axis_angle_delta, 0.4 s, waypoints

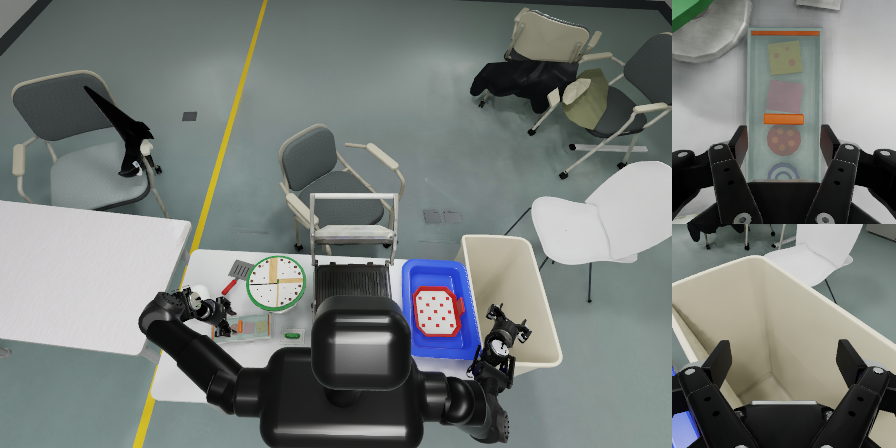R 374 -610 151, 72 -54 -44, -60 -80 -1, 87. L 280 395 90, 8 -32 -94, -98 -20 -1, 65. Camera -135 25 1423, 55 2 -84, 7 -100 2

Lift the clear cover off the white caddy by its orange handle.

right position: 0.0 0.0 0.0; gripper: 8.7
left position: -0.1 -0.1 0.1; rotation: 0.05 0.68 -0.73 1.1; gripper: 6.6
